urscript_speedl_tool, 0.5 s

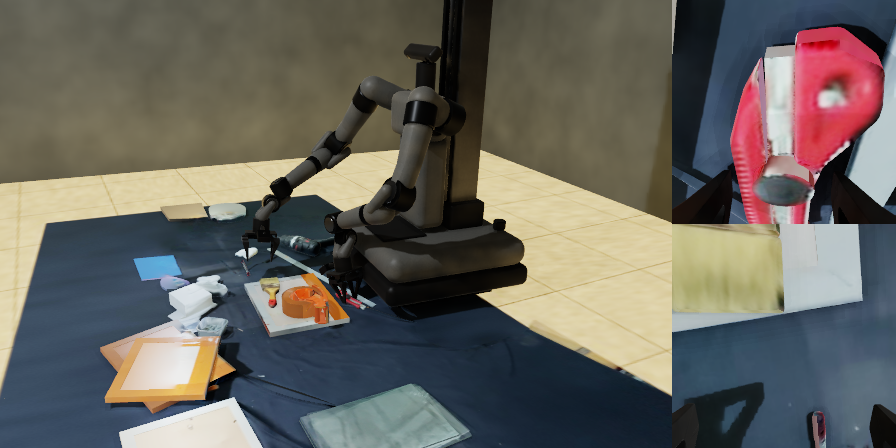R -258 794 1840, -7 97 -21, -97 -12 -21, 75. L 41 866 1691, 18 96 -21, 77 0 64, 44. Camera 880, 0 34 94, 100 0 0

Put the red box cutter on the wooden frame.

speedl(in_tool([-0.097, 0.029, -0.021, -0.09, -0.22, -0.16]), a=5) # right
rq_move(39) # right
speedl(in_tool([-0.001, 0.001, 0.001, 0.00, 0.00, 0.00]), a=5) # left
rq_move(129) # left
